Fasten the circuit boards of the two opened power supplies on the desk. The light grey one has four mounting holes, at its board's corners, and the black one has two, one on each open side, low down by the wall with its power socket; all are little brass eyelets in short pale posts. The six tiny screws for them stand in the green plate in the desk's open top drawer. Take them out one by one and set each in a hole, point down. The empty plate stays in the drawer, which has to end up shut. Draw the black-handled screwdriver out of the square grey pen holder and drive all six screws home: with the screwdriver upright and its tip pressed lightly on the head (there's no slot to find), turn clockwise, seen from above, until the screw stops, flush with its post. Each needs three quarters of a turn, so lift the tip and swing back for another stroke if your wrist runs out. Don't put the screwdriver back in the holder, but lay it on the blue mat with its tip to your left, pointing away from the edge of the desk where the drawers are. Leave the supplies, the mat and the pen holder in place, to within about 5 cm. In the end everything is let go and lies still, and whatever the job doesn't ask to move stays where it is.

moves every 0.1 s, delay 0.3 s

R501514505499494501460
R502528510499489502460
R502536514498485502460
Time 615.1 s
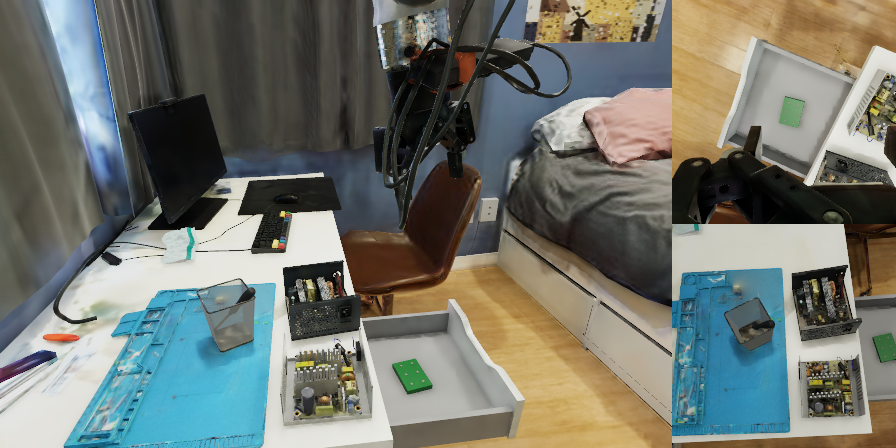C524 R533543374521598501414518453084e601459287

R504543517498483502460
R504545519498481503460
R504541518499482503461
R504542518499481502470
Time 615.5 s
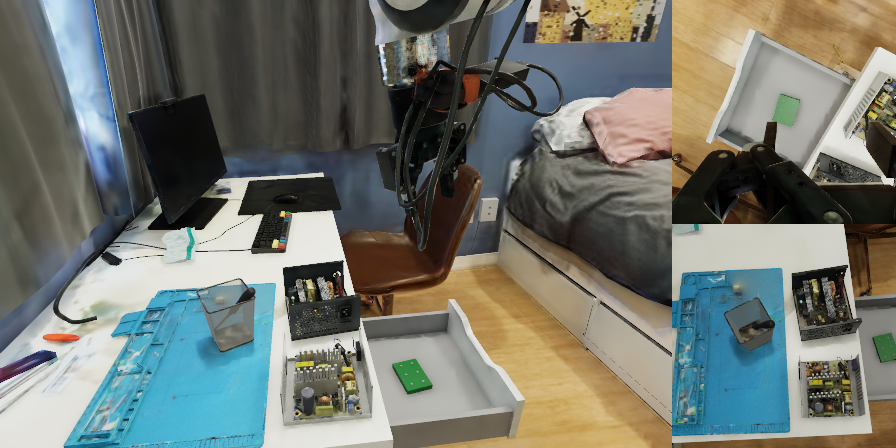C524 R533550376519598501418516446059e601459289

R503542518499480502478
R503540517499481502488
R503541517499480503500
R503543518499480503500
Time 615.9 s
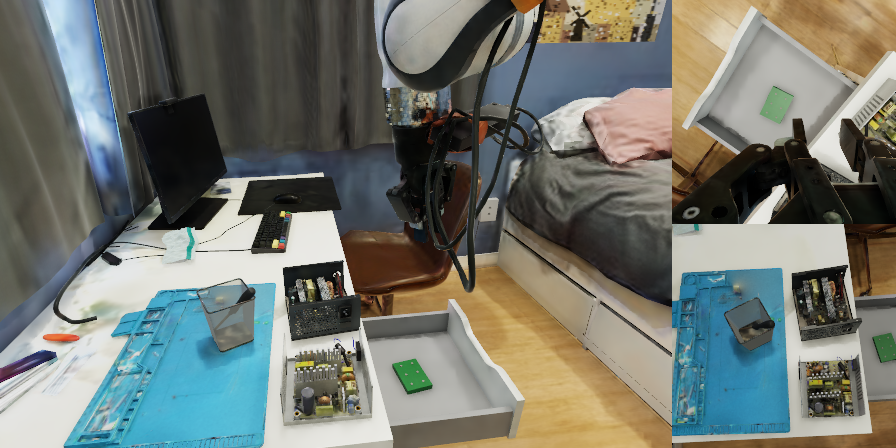C524 R534563381516599502428513432023e599459293

R502540518499481502500
R502542518499481502500
R502543519499480503500
R502541518499481503500
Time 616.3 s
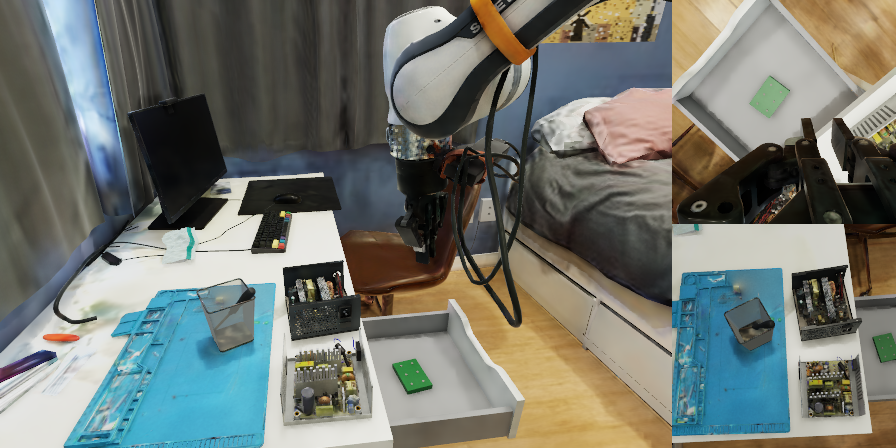C524 R535576385512599503441510420015e596459300

R503542519498481502500
R503544520499480502500
R503543520499481502500
R503545521499481503500
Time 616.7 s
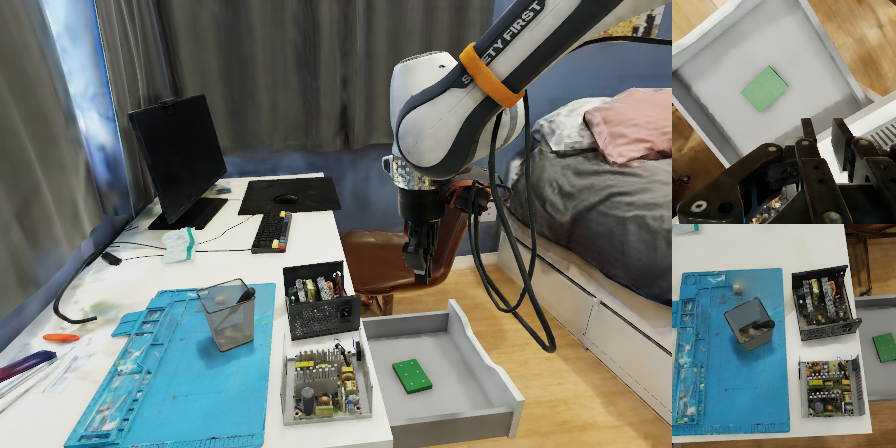C524 R536588389509600503455506411015e593460308

R504546521499480503500
R504545521499481503500
R503546520499481503500
R502547520499480503500
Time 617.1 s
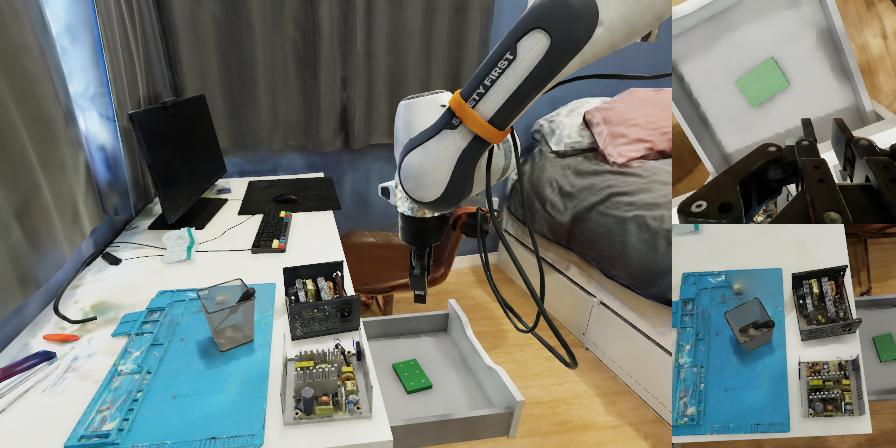C524 R536601393506600502472504404015e589463318

R501544520499481503500
R500545520499483502500
R499547520499484502500
R498545519500485502500
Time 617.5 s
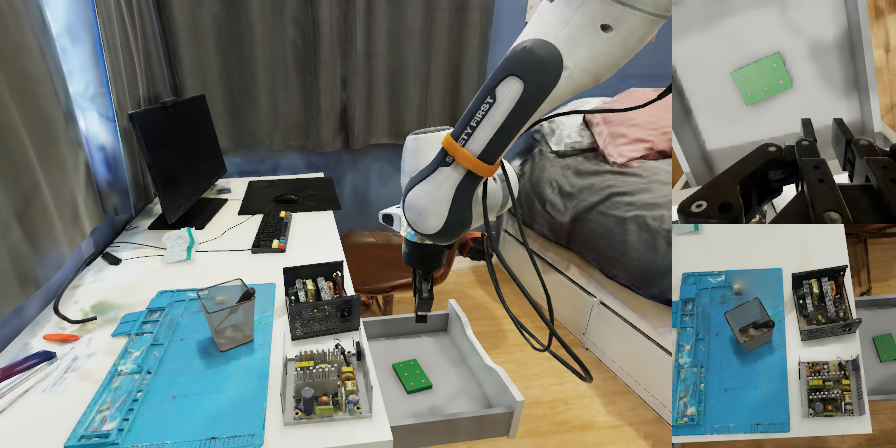C524 R538614396503600501490501401015e585467328

R498548518500489502500
R499549517500493502500
R499548516501496501500
R499538515501497501500
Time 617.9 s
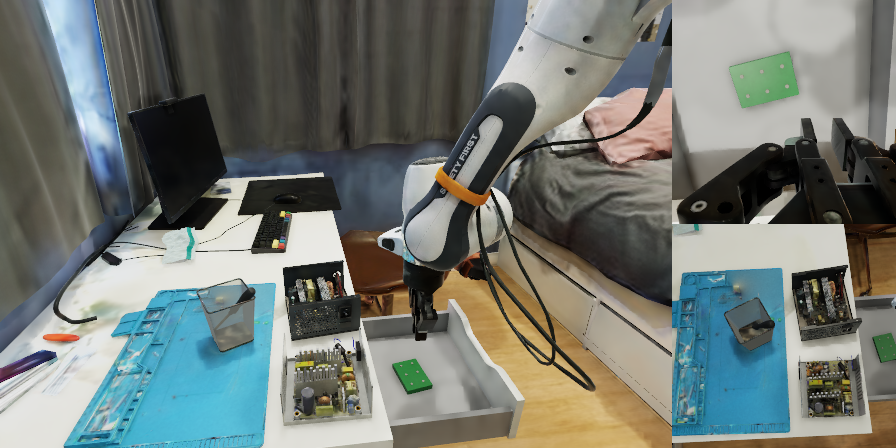C524 R538627399501600499504499400015e582474339

R498533514
R497528512
R497524511
R498521510
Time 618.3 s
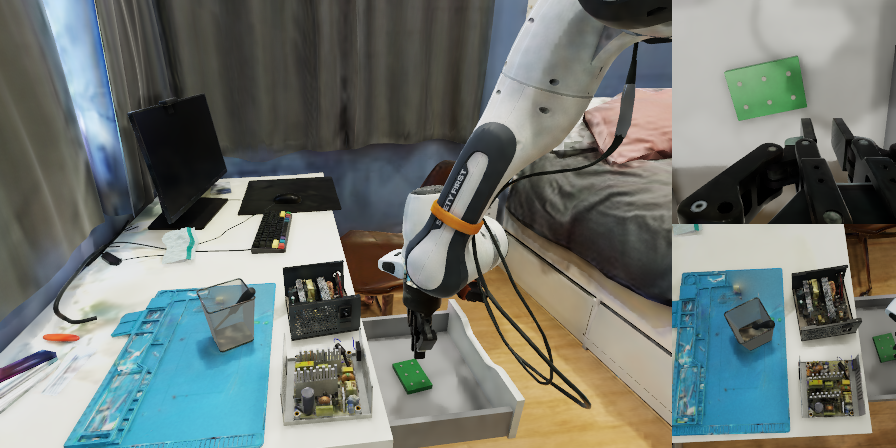C524 R539640400500600499507499400015e579482348

R498518509
R497515509
R497513509
R497512509
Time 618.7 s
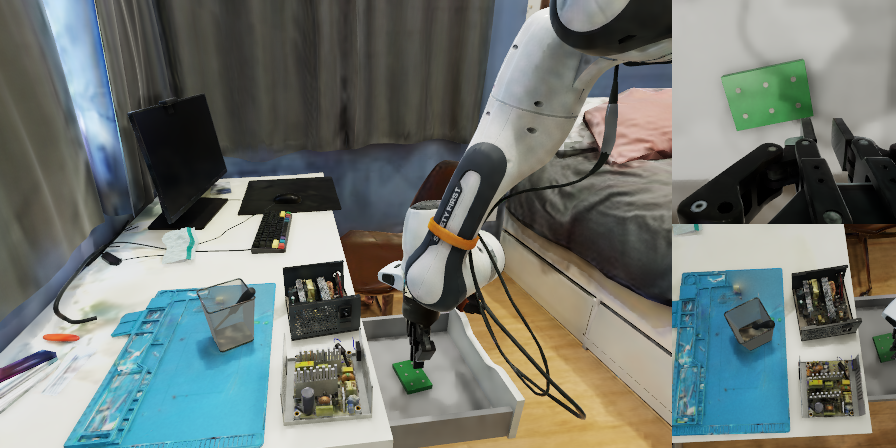C524 R539647401500600498507498400015e577487353

R498512508
R498512508
R498509508
R498506508
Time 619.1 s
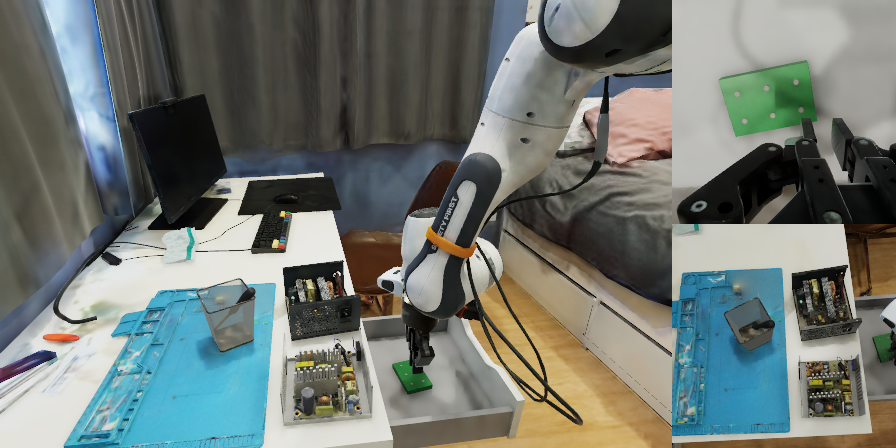C524 R539651401500600498508498400015e576490355

R498503508
R498502507
R498501506
R499501503
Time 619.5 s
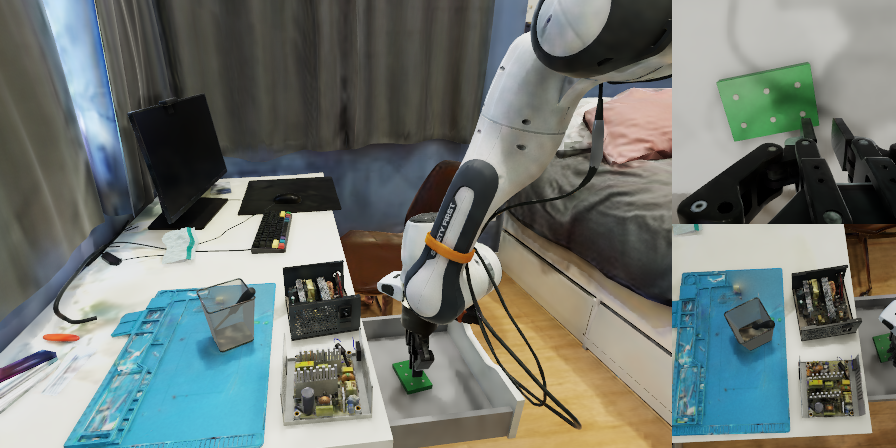C524 R539653402500600498508498400015e575492356

hold
hold
hold
hold
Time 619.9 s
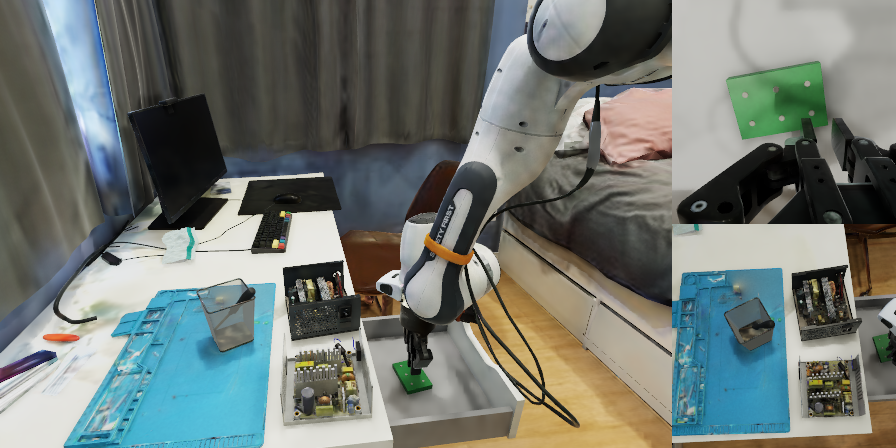C524 R538653403500600500509500400015e575492356

hold
R500506500
R500512500
R500516500
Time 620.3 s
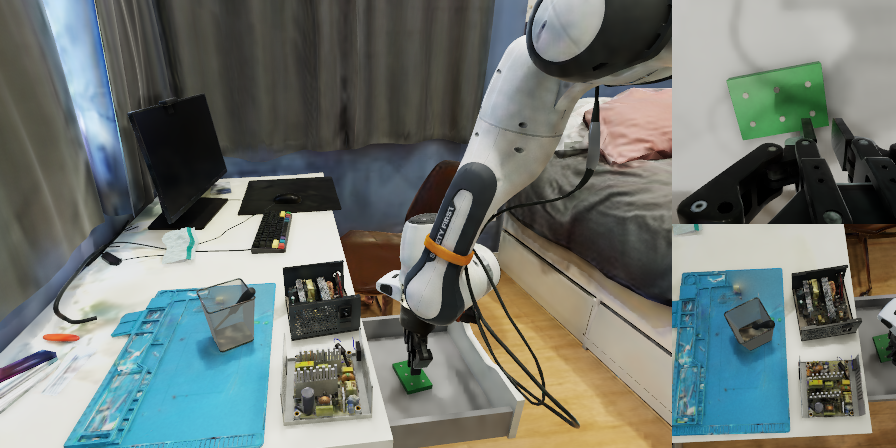C524 R538653403500600500509500400015e574493356

R499517501
R499512501
R499510502
R499508502
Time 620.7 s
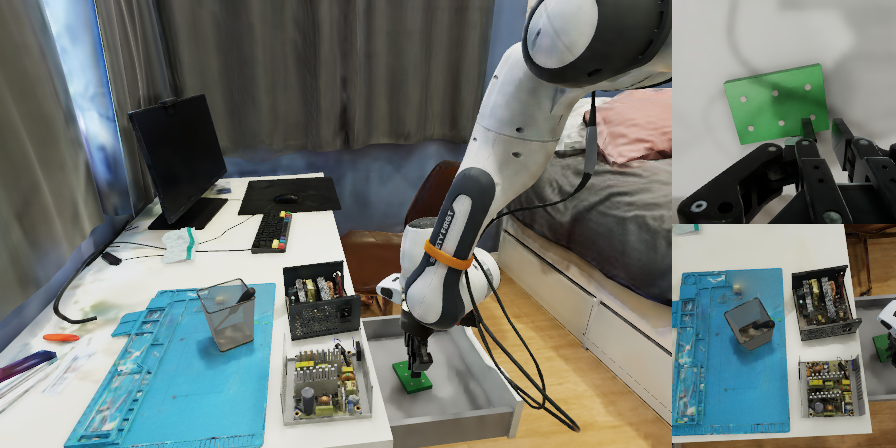C524 R538656403500600500509500400015e574494357

R499509502
R499510501
R499509501
R499506501
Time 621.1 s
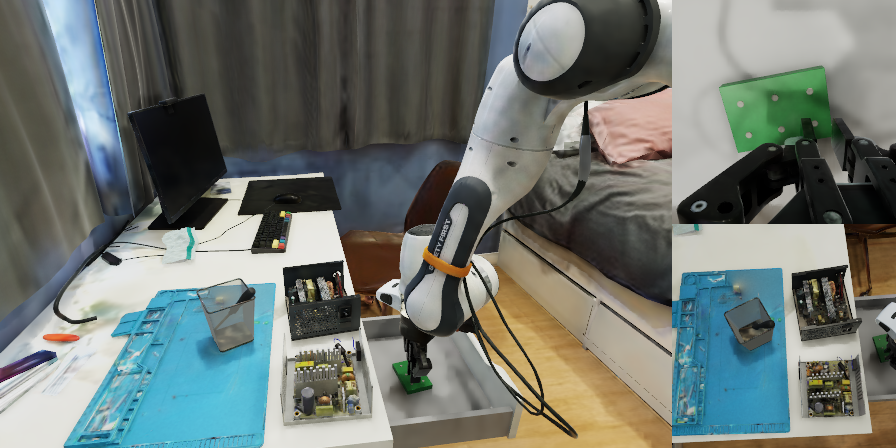C524 R538659403500600500509500400015e573497359

R499503501
hold
hold
hold
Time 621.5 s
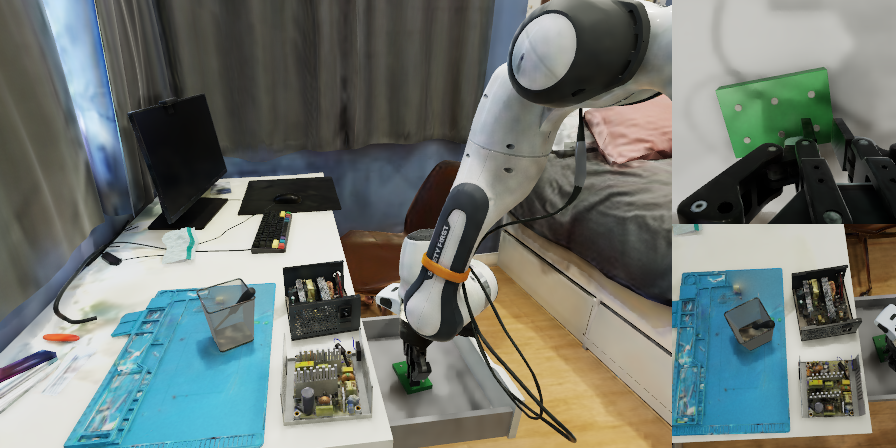C524 R538661403500600500509500400015e572499360

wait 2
R501502500
R501503500
R500504500
R500504500
R499504500
R499504500
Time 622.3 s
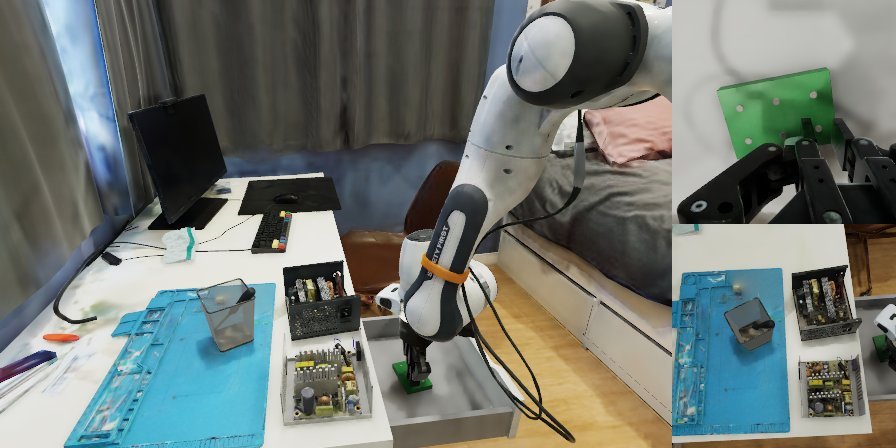C524 R538662404500600500509500400015e572499360

R499504500
R500505500
R500505501
R500505501
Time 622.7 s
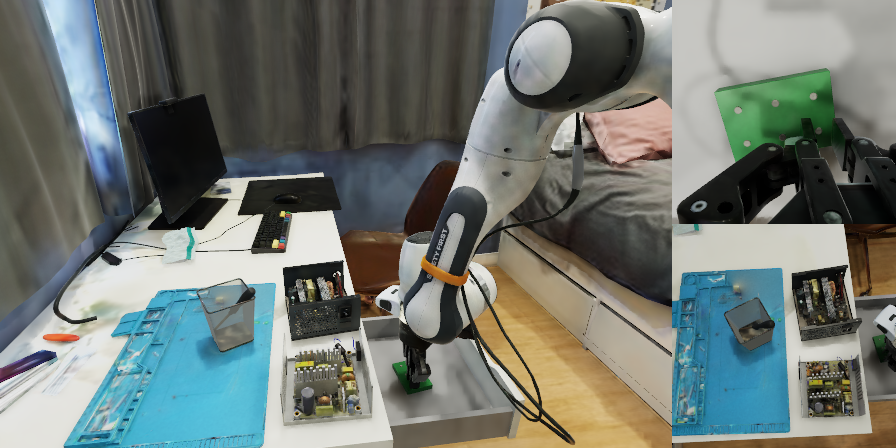C524 R538663403500600500509500400015e572500360

R500504501
R500505501
R500506500
R500500500
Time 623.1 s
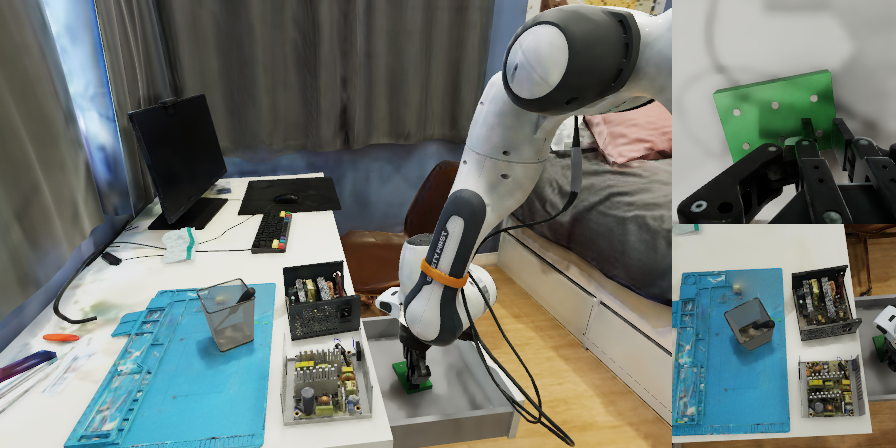C524 R538664404500600500509500400015e571501360

hold
hold
hold
R500500500500500500485
R500500500500500500485
R500500500500500500487
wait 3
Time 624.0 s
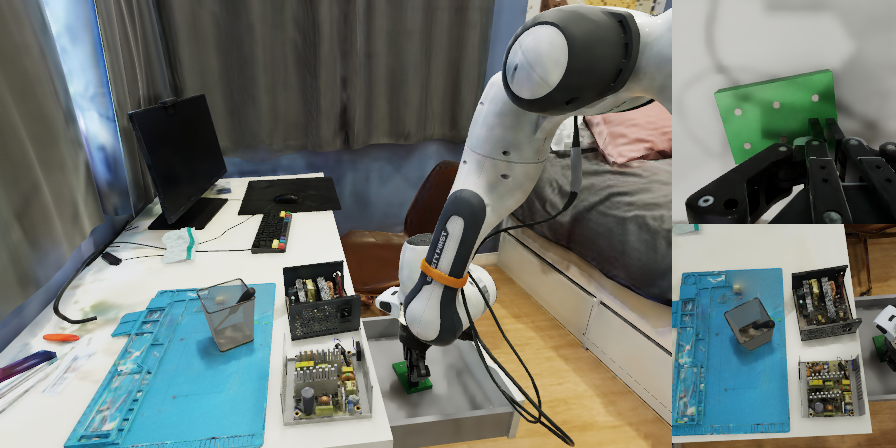C524 R538664404500600500509500400004e571501360

R501499499
R501498498
R501495498
R502492498
R501481498
R501470498
R501448498
R502429495
R504416492
R508409490
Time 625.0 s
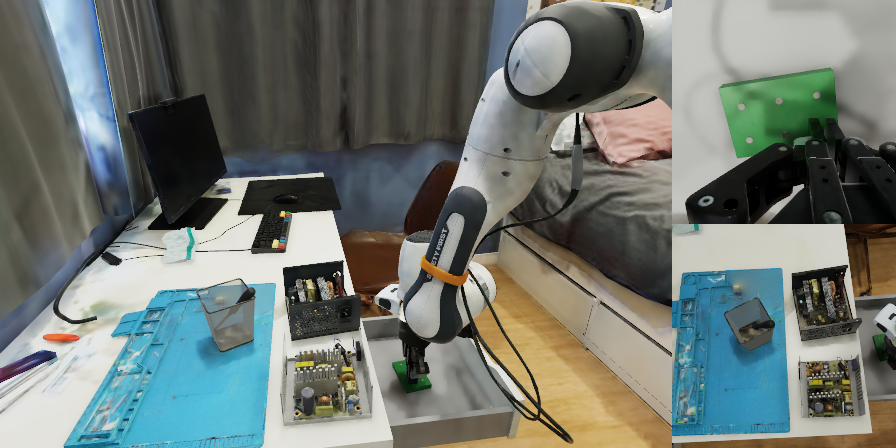C524 R537661405499600501509501400004e572498359

R511431488
R512432485497500499497
R511432484497500499497
R505426483496499500497
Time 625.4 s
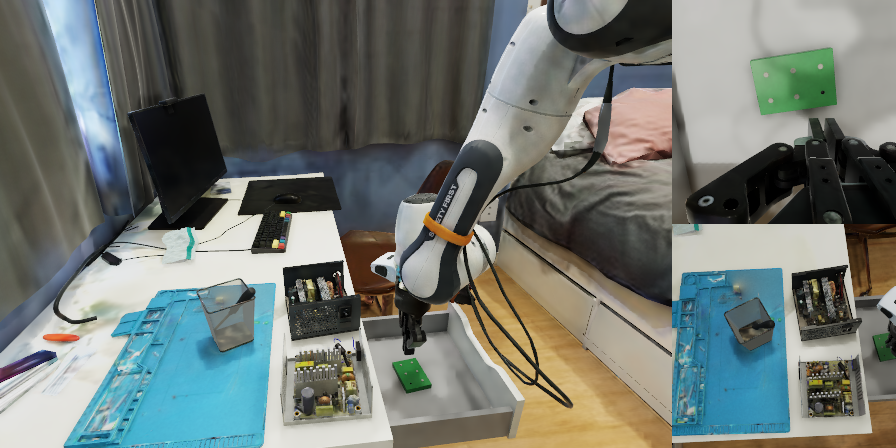C524 R535641407499600503509503400004e578486351

R501419483497498500497
R488420480497497500497
R478425476497497500497
R469444474497497500497
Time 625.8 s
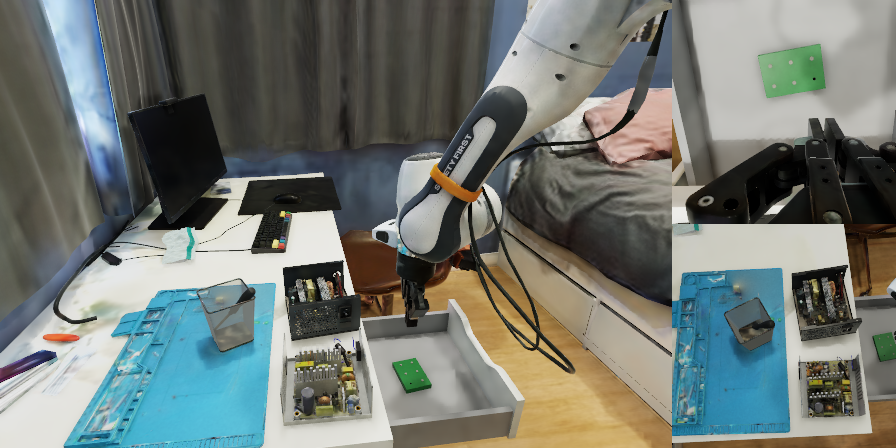C524 R536625407500600502507502400004e583476342

R464461475497497500497
R461475477497499499497
R472486481496500499497
R470492483496500499497
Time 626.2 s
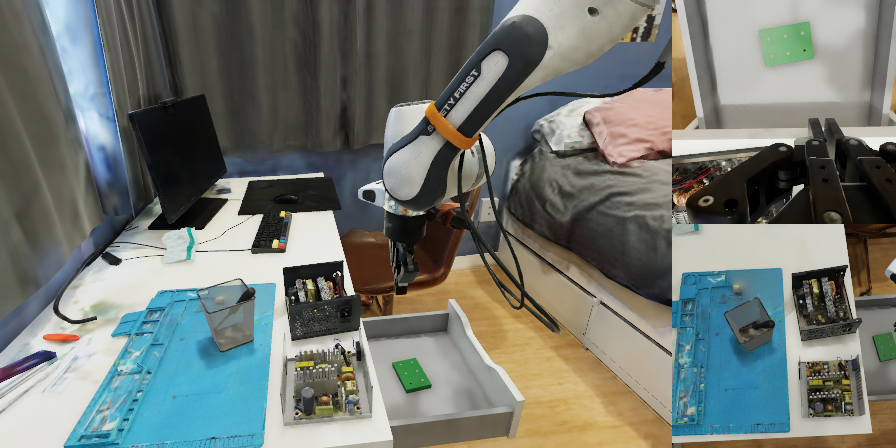C524 R527602404499600503508503400004e586467328

R467497484497500499497
R459499483497500499497
R467501486497500499497
R466502487497500499497
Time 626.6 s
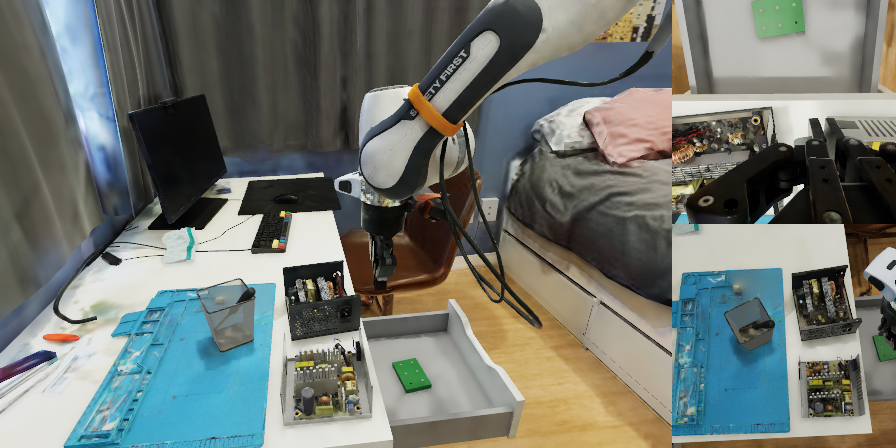C524 R517597399499600503509503400004e585466326

R464503488497500498497
R459503486497500498497
R467502488497499498497
R465503488497499498497
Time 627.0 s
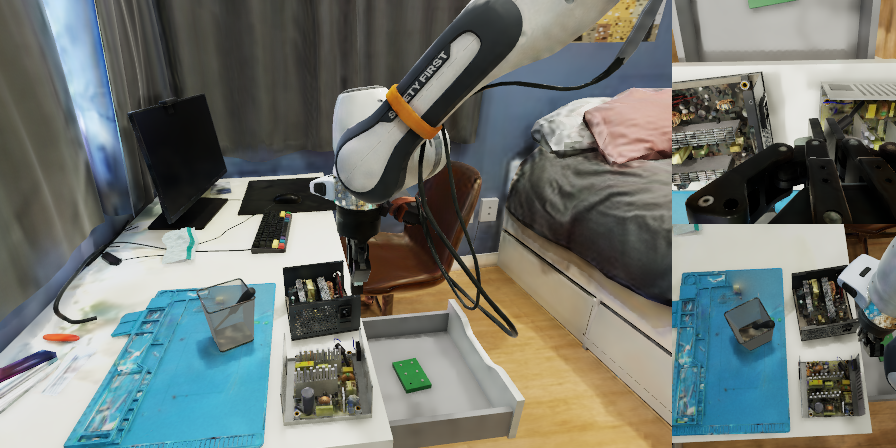C524 R506598395498600502508503400004e581468327

R464504488497499498497
R462505488498500498497
R467505489
R475510491498499498497
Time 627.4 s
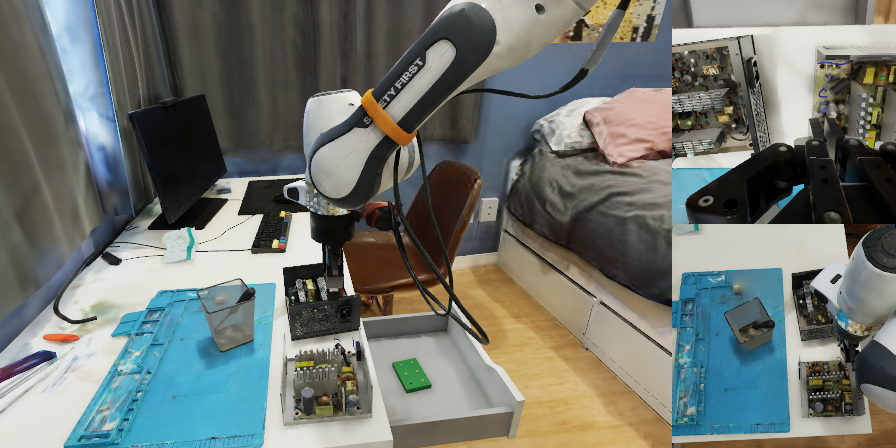C524 R496598392498600502508502400004e577470330

R483514494497499498497
R488516495497499498497
R490515496
R491513496
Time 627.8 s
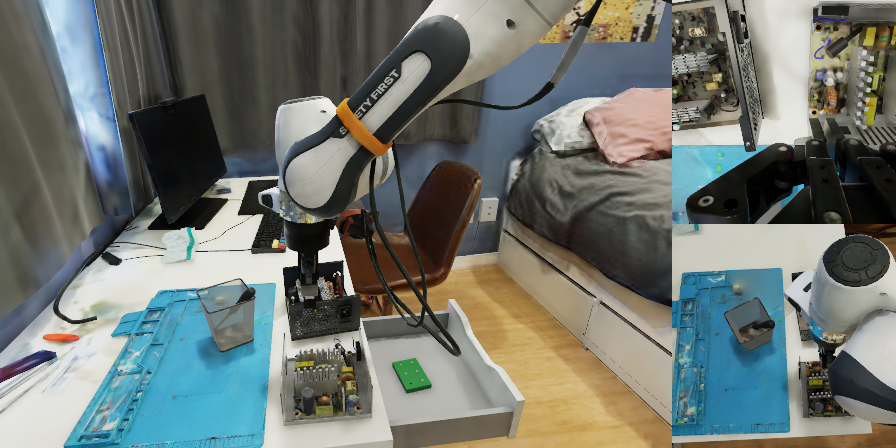C524 R485601389498600502508502400004e572474333

R492510497
R492508497
R493507498
R493507498
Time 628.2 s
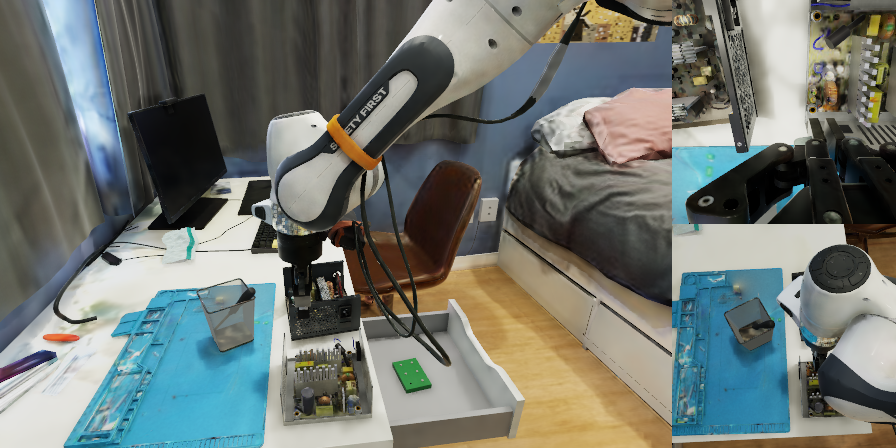C524 R482606388499600500509500400004e569477336

R493506498
R495504499
R496502500
R497500500
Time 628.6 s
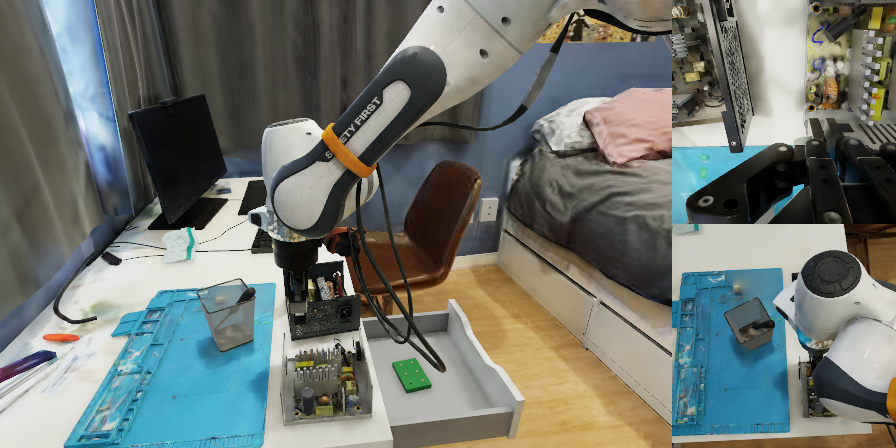C524 R481608388500600500509500400004e568479337

R498499500
R498499500
R498499499
R498499499
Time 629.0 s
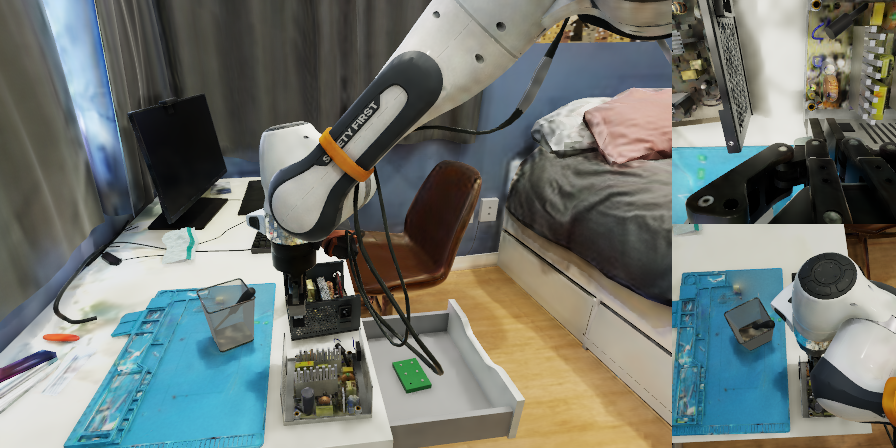C524 R480609388500600500509500400004e567480338

hold
hold
hold
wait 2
R500507498
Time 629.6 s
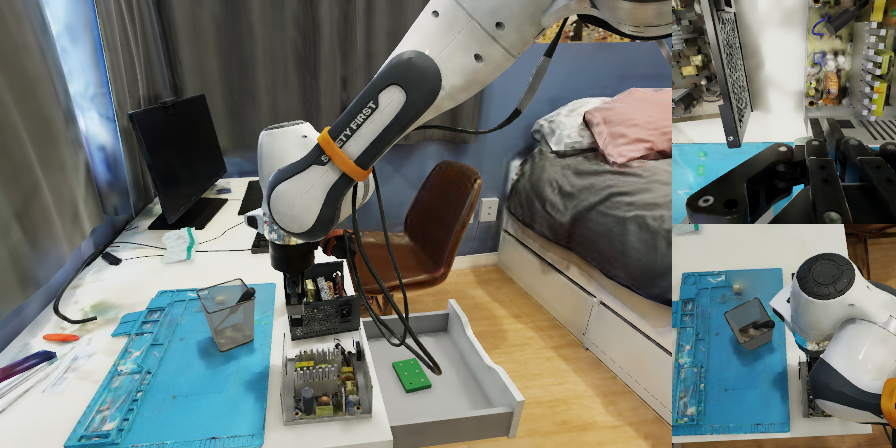C524 R479609387500600500509500400004e567480338

R498515496
R498523497
R497528498
R497523500
R496521502
R496518502
R496516503
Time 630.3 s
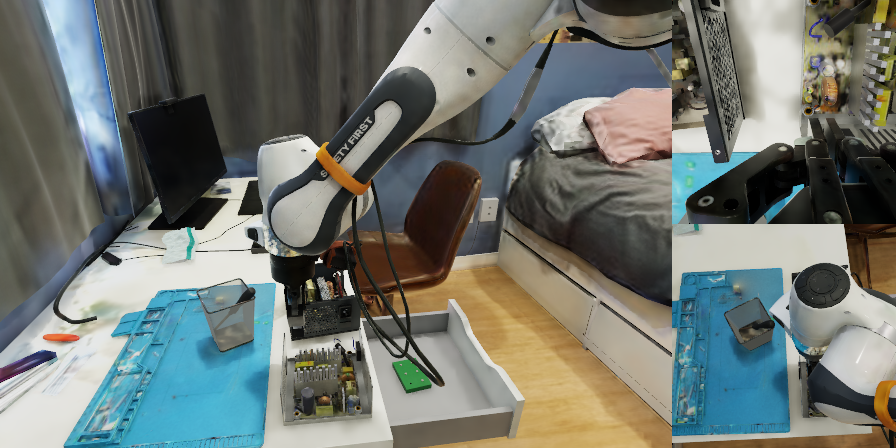C524 R479615386501600499510499400004e565482339

R497513502
R497511502
R497509502
R497509501
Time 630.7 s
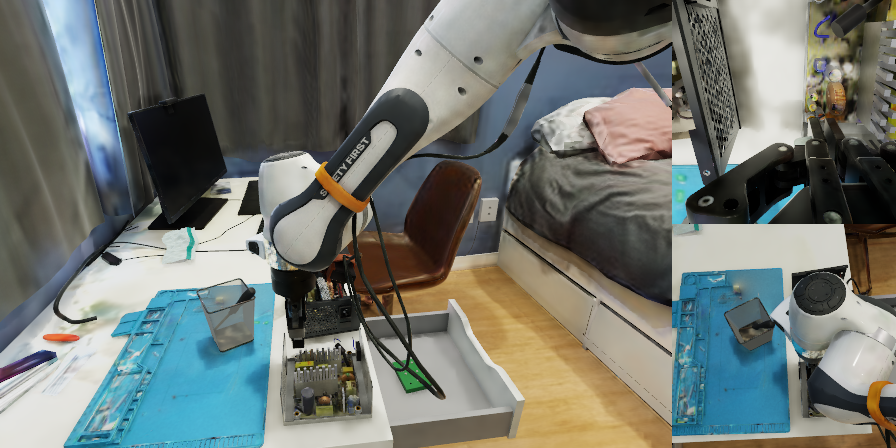C524 R479621386501600499510499401004e563485342

R497508501
R497508501
R498507501
R498505501
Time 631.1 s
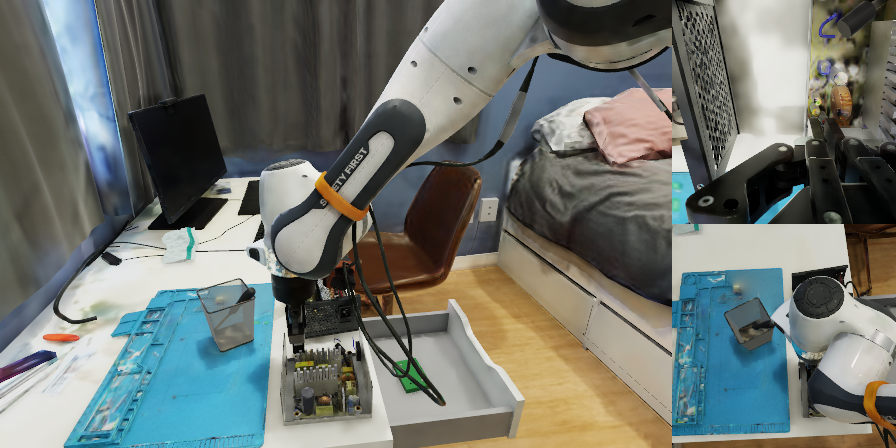C524 R479624386501600499510499401004e562487343

R498503501
R498501502
R498500502
R498499501
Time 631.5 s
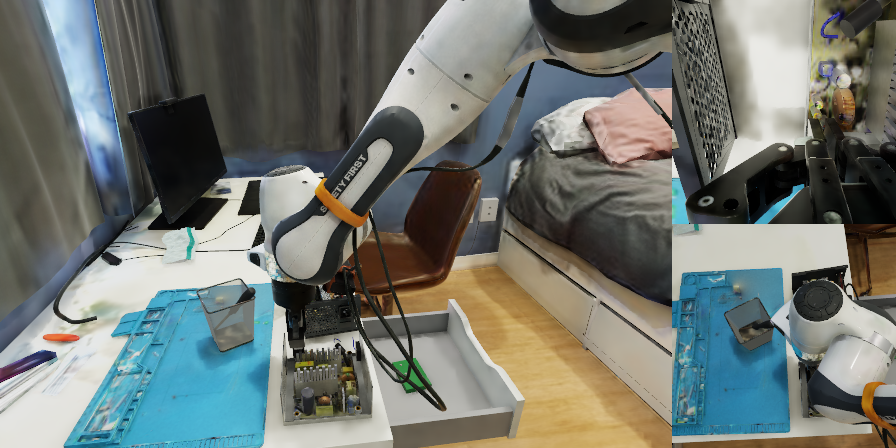C524 R479626386501600499510498401004e561488343

hold
hold
hold
hold
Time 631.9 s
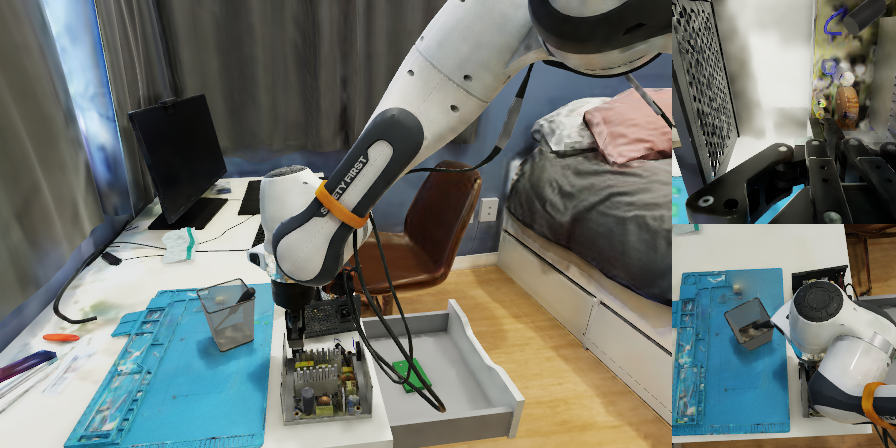C524 R479626387500600499509499400004e561488343

hold
R501501499
R502503499
R502504499
R502505499
R502505499
R501504499
R501503499
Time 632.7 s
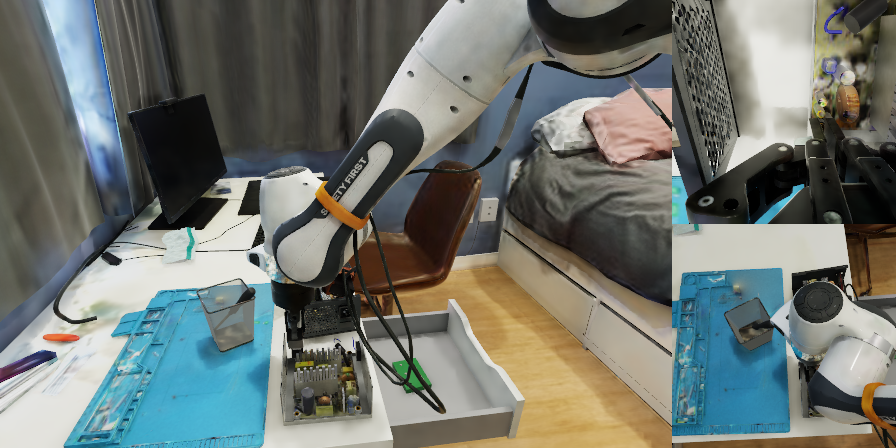C524 R478626387500600500509500400004e561488344

R501502499
hold
hold
hold
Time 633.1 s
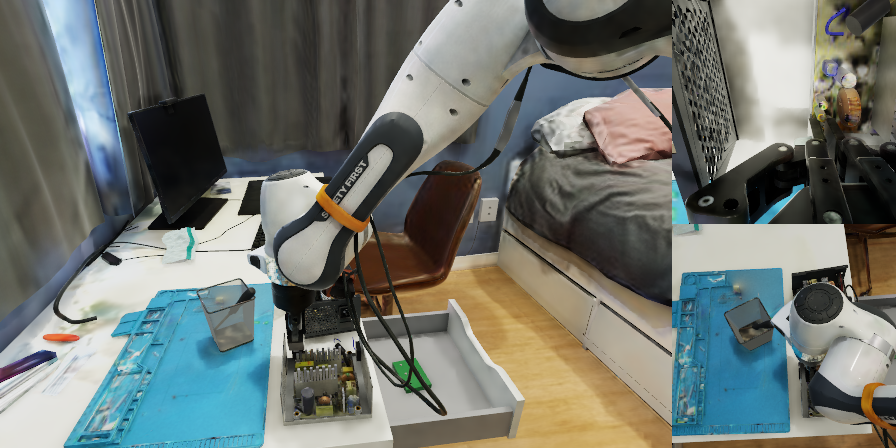C524 R479627387500600499509499400004e561489344

hold
R501500499
R501499499500501500514
R501499499500501500511
R501497499500500500510
R501496499
R501488499
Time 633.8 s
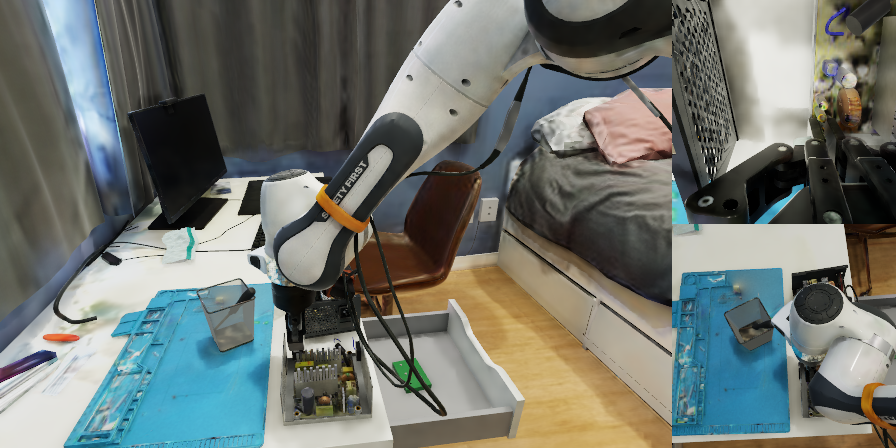C524 R479627387500600499509500400009e561489344

R501480499
R501460499
R502442498
R507427496
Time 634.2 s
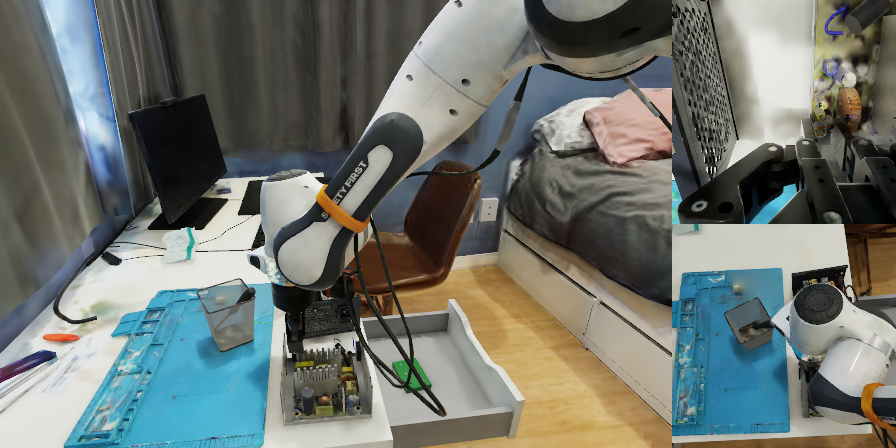C524 R478627387500600500509500400015e561488343

R511418496
R530423502498499498500
R548431507497498498500
R559455510497498499500
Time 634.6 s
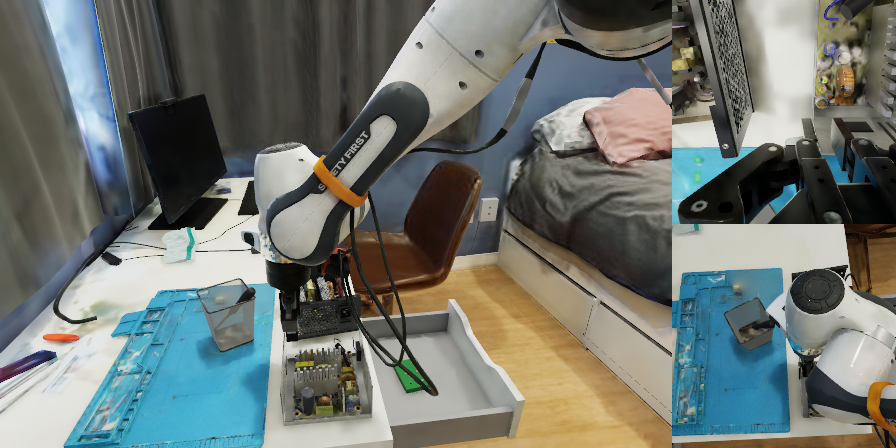C524 R476614388499600502508502400015e564483340

R562474509496498499500
R560488507496497499500
R546494501496497499500
R542496501497497500500
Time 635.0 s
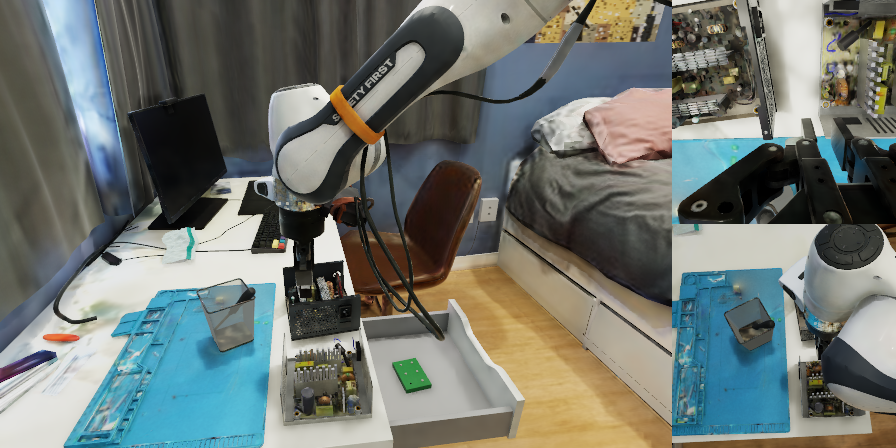C524 R486595394499600503506503400015e573474333

R542495503497497500500
R546495507498497501500
R539494507498497502500
R540497508499497502500
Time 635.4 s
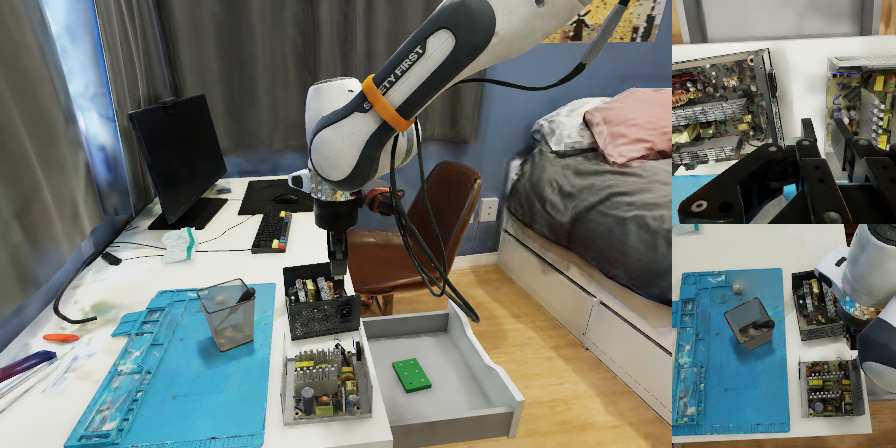C524 R500595398501600502506501400015e579470331

R541501508499497502500
R544504509498497502500
R536503506498498502500
R535509506498498502500
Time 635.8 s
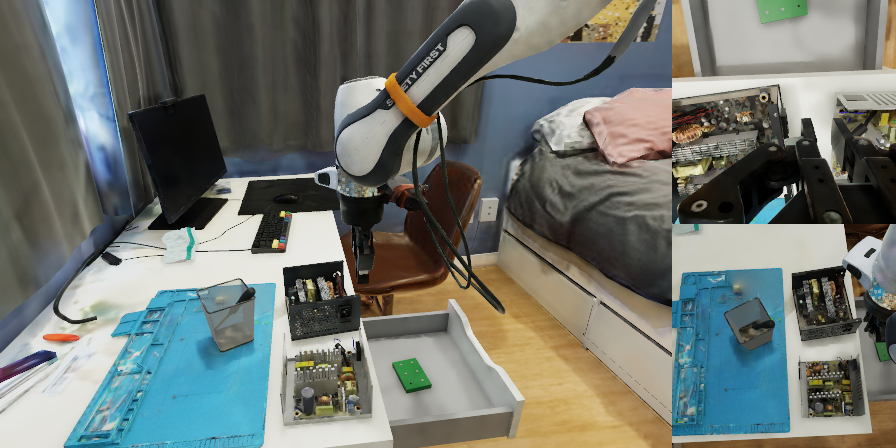C524 R510595402501600501506501400015e582468329

R533514506499497502500
R535520506499497502500
R529518504499497502500
R524525504498497501500
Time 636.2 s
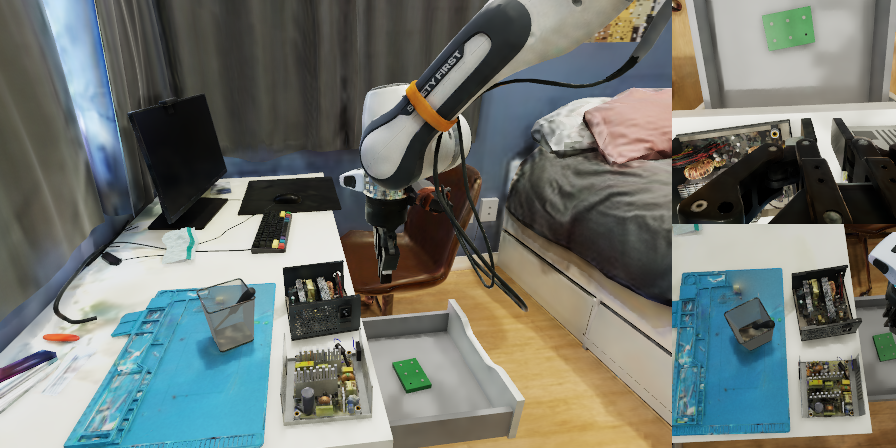C524 R522598406501600501506501400015e585468330

R520533504498497501500
R519540506499497501500
R515535505499497501500
R511538504499497501500
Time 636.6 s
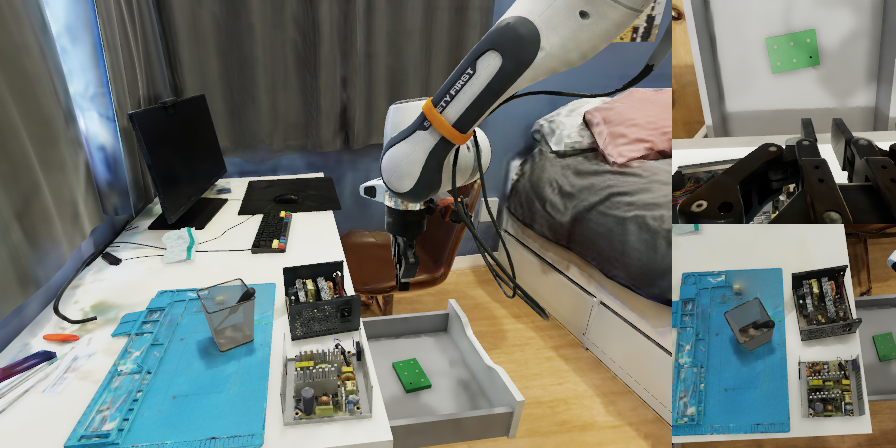C524 R530603408501600501506501400015e587468331

R508540503499497501500
R506545503499497501500
R505537502
R502539502
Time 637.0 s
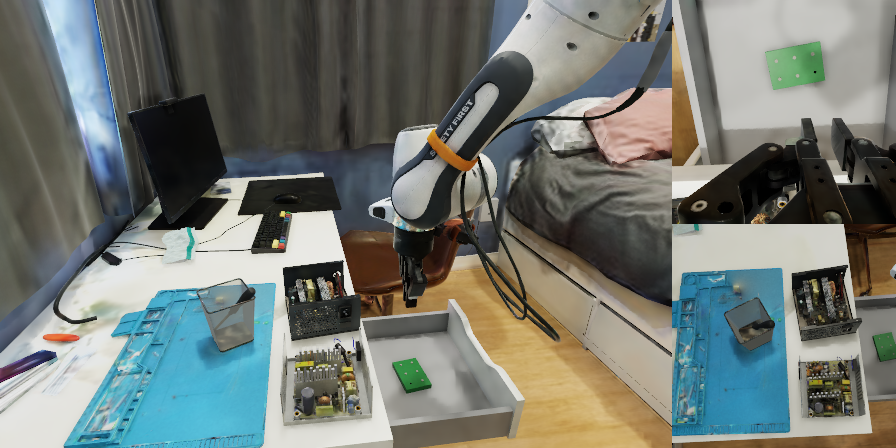C524 R535616410501600501506501400015e585472338

R500541503
R498543504
R496538504
R496535504
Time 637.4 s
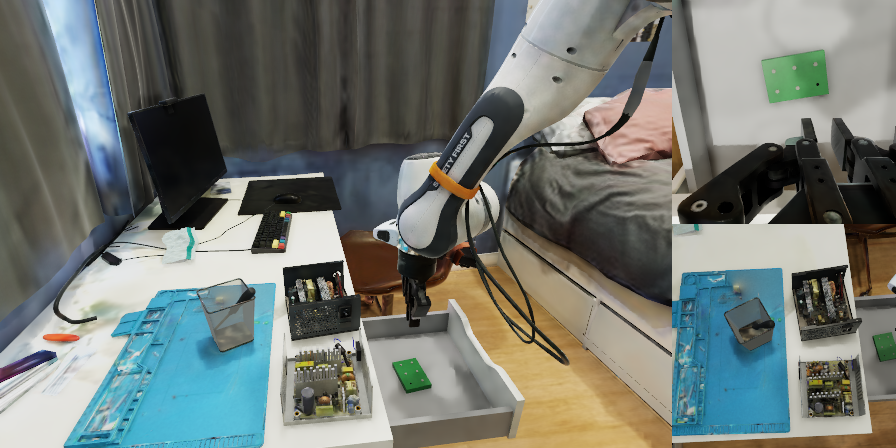C524 R537628409500600500508500400015e584478345

R496531505
R496526506
R496523506
R497519505
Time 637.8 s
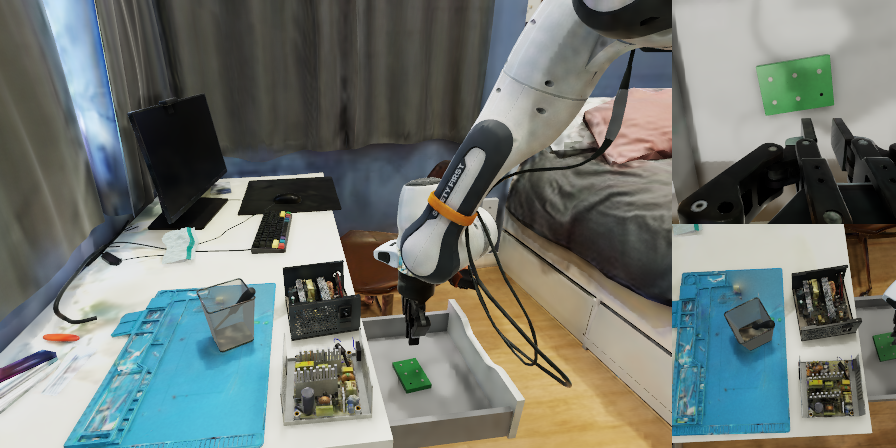C524 R537638409500600500509500400015e581484351

R497515505
R497513505
R497511505
R497511504
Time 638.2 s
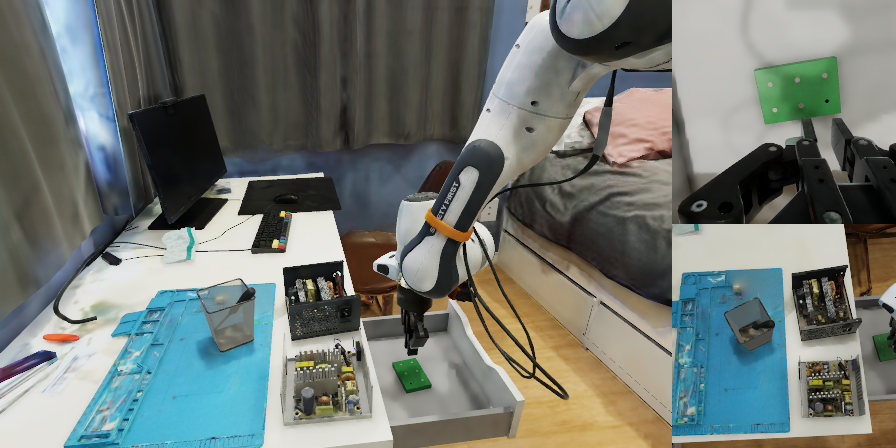C524 R537646409500600500509500400015e579489355

R498511504
R498509504
R498506504
R498503504
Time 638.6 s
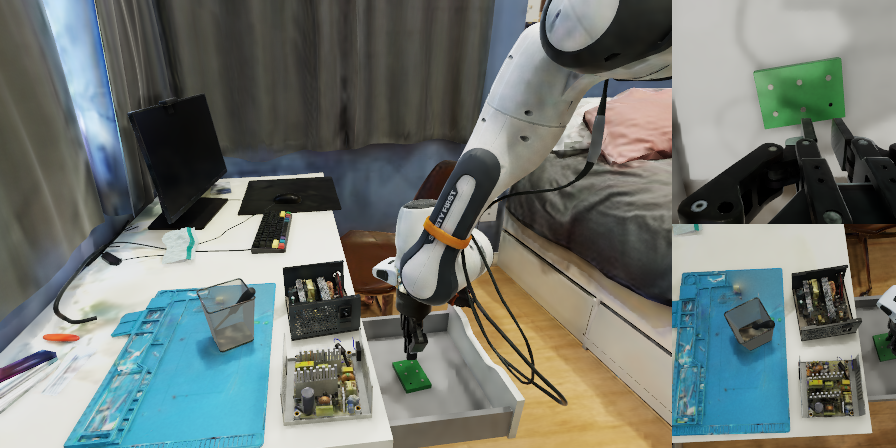C524 R537649409500600500509500400015e578491357

R498501504
R498501503
R498501503
hold
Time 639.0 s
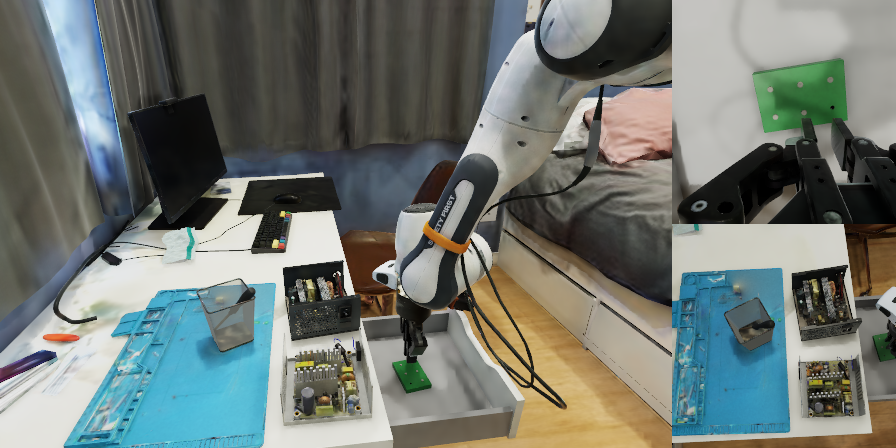C524 R537651410500600500509500400015e578493358

hold
hold
hold
hold
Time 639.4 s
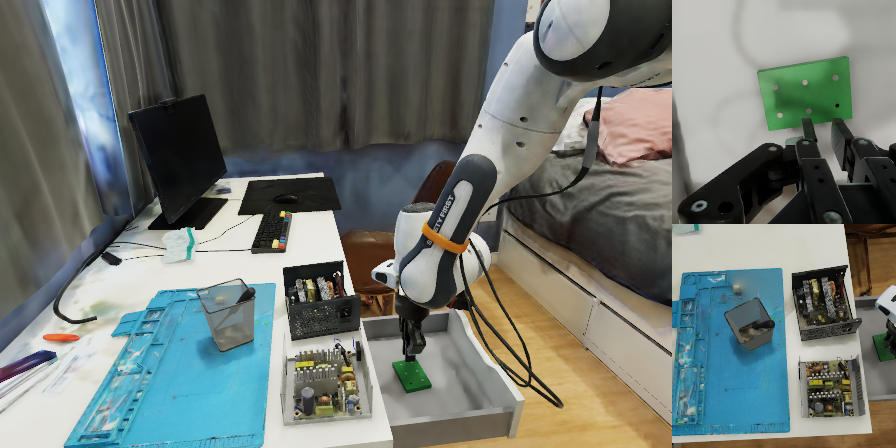C524 R536651410500600500508500400015e578493358

hold
R500509500
R500518500
R500522501
R499524502
R498521503
R498518504
